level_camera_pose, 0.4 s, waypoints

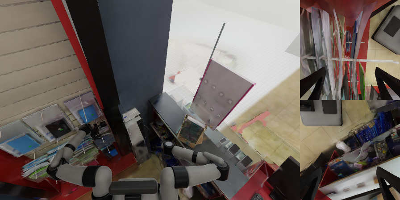R 112 1071 386, 0 100 -1, -2 1 100, 89. L -443 1070 540, 17 98 11, 53 0 -85, 81. Camera 1159, 0 76 66, 100 0 0
R528768347500600499498501600089 L389767385517598511553500415081

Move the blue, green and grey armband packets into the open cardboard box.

L389771385517598511554500416080
